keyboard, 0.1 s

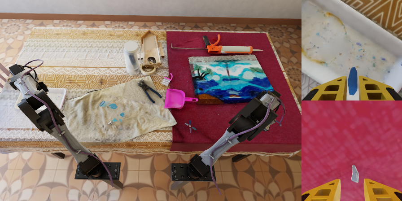R 528 922 403, 2 100 1, -55 2 -83, 22. L -590 862 536, -21 93 30, 85 2 52, 9. Camera 955, 1 87 50, 100 -1 0

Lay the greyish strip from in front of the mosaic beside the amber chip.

R> f1 x1 L> d28 r2 w8 e3 x9
